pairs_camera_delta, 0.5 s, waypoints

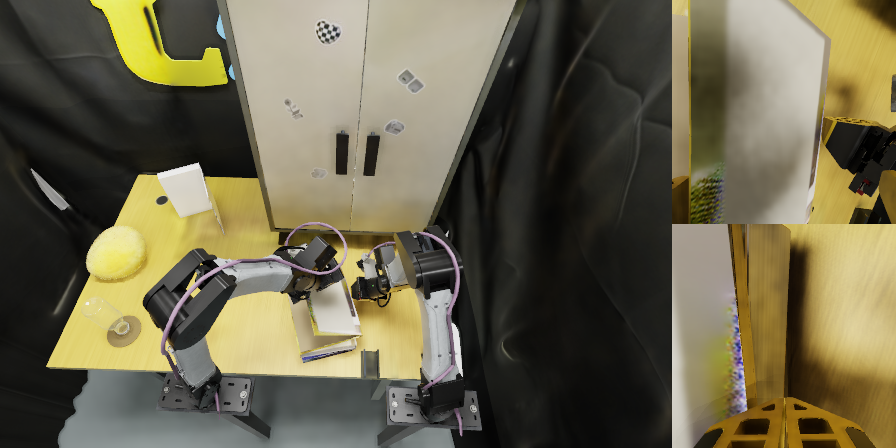R 60 215 1123, -56 32 76, 82 13 55, 0. L -48 159 988, 19 23 95, 87 -48 -6, 94. Camera 1123, 2 -57 -82

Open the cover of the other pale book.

R: position x=+22 y=-25 z=-30 rotation rx=+0.2 ry=-1.2 rz=+0.0 grip=+13 | L: position x=-21 y=-22 z=-69 rotation rx=+3.5 ry=+9.6 rz=+2.2
